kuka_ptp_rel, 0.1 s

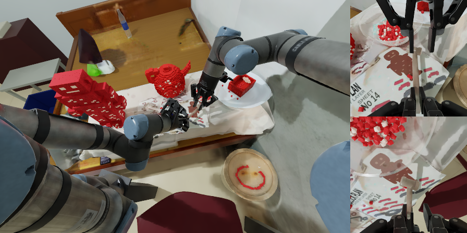R joints 116 -53 76 -95 -66 51, 464 94 88, -44 24 -87, -48 -87 0, 29. L joints -98 -103 -152 23 76 17, 403 140 56, 55 -33 -76, -51 -86 0, 10. Camera 121 27 654, 42 25 -88, 27 -95 -14

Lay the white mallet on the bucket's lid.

R: PTP_REL {A1 0.01, A2 0.05, A3 -0.09, A4 -0.14, A5 0.15, A6 0.50}
R: GRIP(29.7)
L: PTP_REL {A1 0.09, A2 0.02, A3 0.04, A4 -0.14, A5 -0.25, A6 0.34}
L: GRIP(0.0)
